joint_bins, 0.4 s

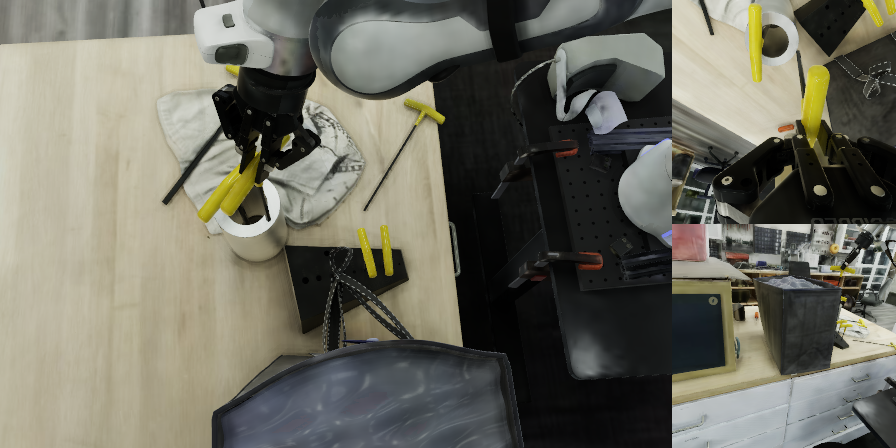R joints 13 8 -20 -103 33 121 -73, 665 14 361, 29 38 -88, -77 64 3, 19. Camera 600 324 1131, -3 -28 -96, -99 11 0

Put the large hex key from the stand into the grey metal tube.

127 131 128 131 129 129 129 1
